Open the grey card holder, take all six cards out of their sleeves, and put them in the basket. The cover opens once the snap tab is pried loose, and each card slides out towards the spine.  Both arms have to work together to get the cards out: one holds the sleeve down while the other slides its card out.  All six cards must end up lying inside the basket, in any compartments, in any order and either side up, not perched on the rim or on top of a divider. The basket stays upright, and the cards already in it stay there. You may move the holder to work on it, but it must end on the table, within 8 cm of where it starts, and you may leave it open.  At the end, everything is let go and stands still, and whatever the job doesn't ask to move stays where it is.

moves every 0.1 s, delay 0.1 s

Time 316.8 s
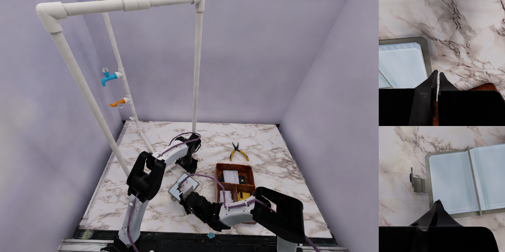C545 R491708330436544563572504570000 L501703362507599508565489575000

R501502499 L504510489498501497500
R501502499 L504510489498501498500
R501502499 L504508489497501498500
R501502499 L504506489497501498500
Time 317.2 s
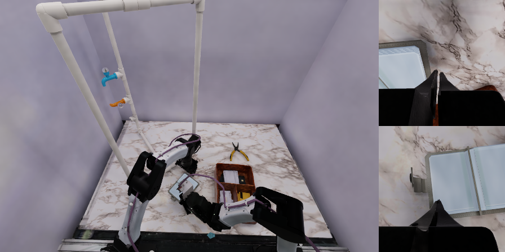C545 R491708330436544563572504570000 L501704363508599509565488575000

R501502500 L503505488497501498500
R501502499 L503505488497501498500
R501502499 L503506488497501498500
R501502500 L502506487496501498500
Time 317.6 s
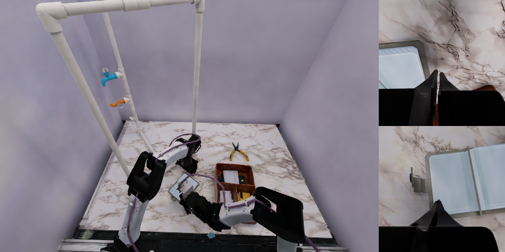C545 R491708330436544563572504570000 L502705363508599509565488575000

R501502500 L502504489497501498500
R501502499 L503499494
R501502500 L502497498
R501502500 L501496500
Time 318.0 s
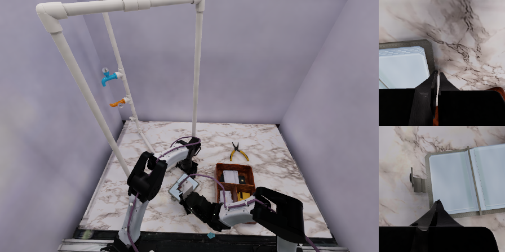C545 R491708330436544563572504570000 L502707360509599506565490575000

R501502499 L500496500
R501502500 L500495501
R501502500 L500495501
R501502499 L500495501
R501502499 L500495501
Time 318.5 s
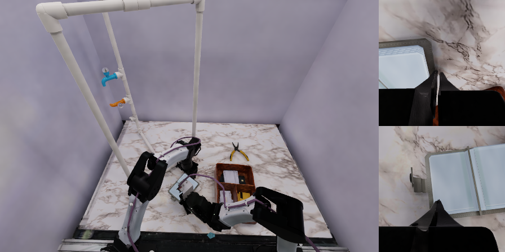C545 R491708330436544563572504570000 L502707360510599506565489575000

R501502499 L499497500
L499499500
hold
hold
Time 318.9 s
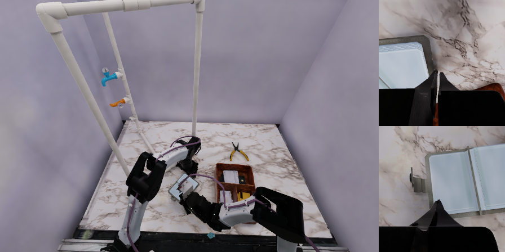C545 R491708330436544563572504570000 L502706360510599507565488575000

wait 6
R507512496497499495500 L496501490497500501500
R514524493495499490500 L492501482495501502500
R513523493496499491500 L491500478493501502500
R513522494496499491500 L493497479493502502500
R513522494496499491500 L495493481494502501500
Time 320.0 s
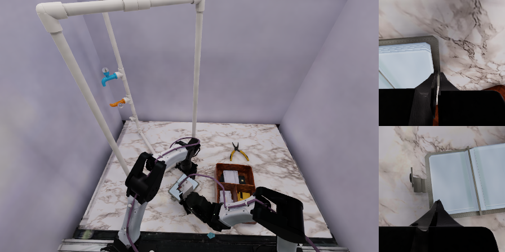C545 R491708330436544563572504570000 L501706358510599505565490576000

R513522494496499491500 L494492481494502502500
R513522494496499492500 L493489481495502501500
R513522494496499492500 L492486480496502501500
R513522493496499492500 L490487478495502503500
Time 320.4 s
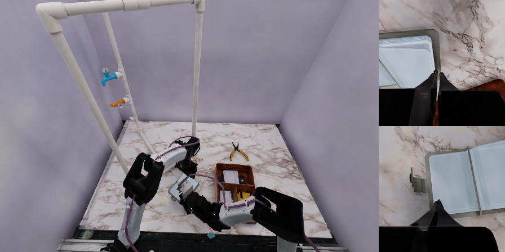C545 R491708330436544563572504570000 L501703357511599507565488575000

R513522494496499492500 L488489476492502504500
R513522494496499492500 L487489478493501504500
R513522494496499491500 L487488481495501504500
R507508497498499496500 L485485481497501503500
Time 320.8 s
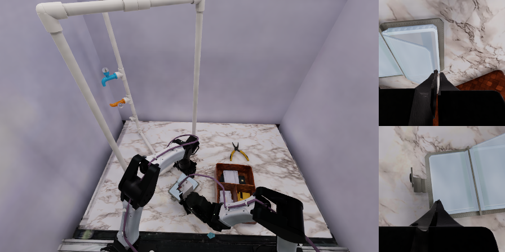C545 R491708330436544563572504570000 L500698355511599507565487575000

R501494500500500500500 L484484482498500502500
R500492500 L488488487
R501484500 L486491487
R501474499500500501500 L484494485
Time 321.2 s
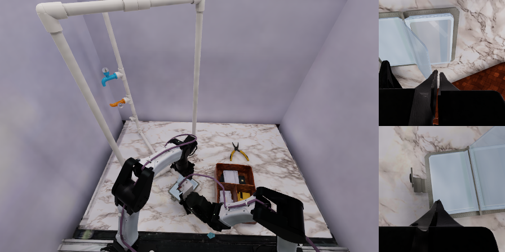C545 R491708330437545563572504570000 L497693351510599506565489576000

R502470499 L479499480498501502500
R500467499501500504500 L477500481
R505462493503505507500 L476503483499500502500
R510457486504511509500 L475506484
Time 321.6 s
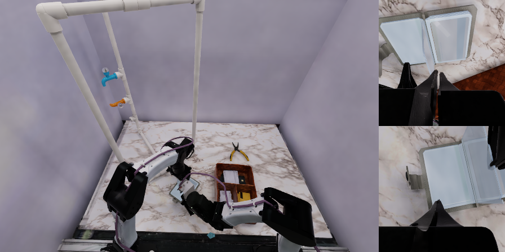C545 R496708328440552561572500570000 L491693344509600504565491576000

R515455498506516511500 L477508486499500502500
R518456515507520513500 L480509489
R520461538507524514500 L492501509500501501500
R523467548507525513500 L503494526499502502500
